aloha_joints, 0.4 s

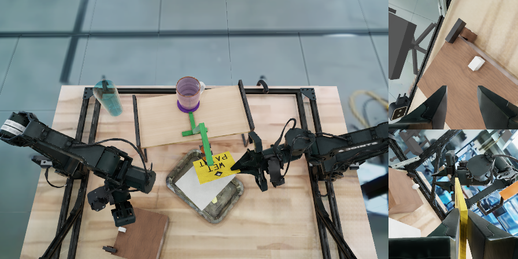R joints 5 62 26 32 -15 -54, -62 -102 270, -31 95 -4, 56 22 80, 5. L joints -20 84 63 -61 35 134, -180 236 171, -58 6 -81, 76 42 -50, 27. Camera -312 4 1072, 43 1 -91, 1 -100 -1
[-0.354, 1.471, 1.104, -1.071, 0.616, 2.340, 0.34, 0.080, 1.075, 0.455, 0.553, -0.260, -0.937, 0.06]

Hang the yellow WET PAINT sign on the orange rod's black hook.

[-0.224, 1.458, 1.086, -1.081, 0.731, 2.339, 0.35, 0.025, 1.113, 0.498, 0.552, -0.388, -0.786, 0.00]
